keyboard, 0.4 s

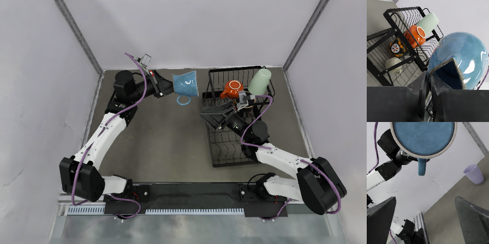R 62 654 401, -79 -36 50, 15 67 73, 84. L -45 606 490, 86 4 51, 35 -78 -53, 4. Camera 962, -3 88 48, 100 3 0

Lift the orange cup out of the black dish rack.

R> d8 r5 w20 k6 e5 l8 L> a21 f28 w29 i2 q4 j12 x4
